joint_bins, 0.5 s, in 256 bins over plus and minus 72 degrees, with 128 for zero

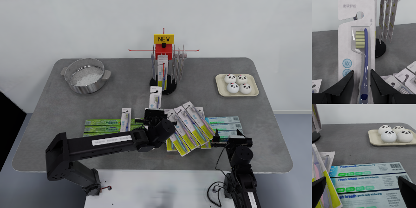R joints 3 2 0 -12 3 2, 239 -304 112, 97 -2 -26, -2 -100 -3, 92. L joints -66 85 60 -14 -59 -31, 285 26 213, 93 -2 -36, -4 -100 -6, 20. Camera -153 3 918, 56 3 -83, 2 -100 -2

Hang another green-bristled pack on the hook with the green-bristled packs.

128 128 128 128 128 128 255 133 143 132 160 128 145 0
